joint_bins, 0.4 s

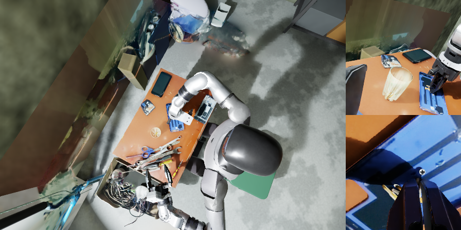R joints -93 -39 111 3 -13 -18 46, 242 -74 16, 0 -1 -100, 0 100 -1, 2. L joints 40 61 26 -20 -79 -1 -54, 201 193 191, 65 -76 -1, -71 -62 34, 77. Camera 173 94 933, 9 -19 -98, -90 -44 0

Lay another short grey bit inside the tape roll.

118 120 125 122 136 122 134 0 128 128 128 128 128 128 128 245
